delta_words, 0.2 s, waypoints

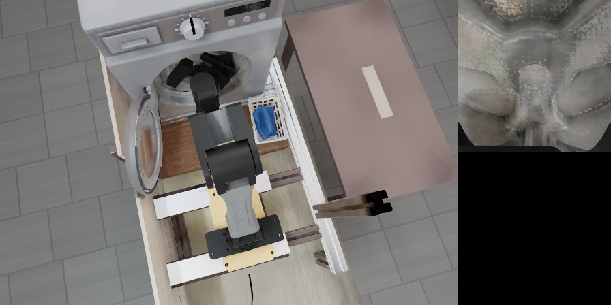R -15 770 445, 2 22 97, 59 -79 17, 53. Camera 933, 0 97 23, 100 0 0

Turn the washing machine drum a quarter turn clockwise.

R right 0 tipaway 0 close 1
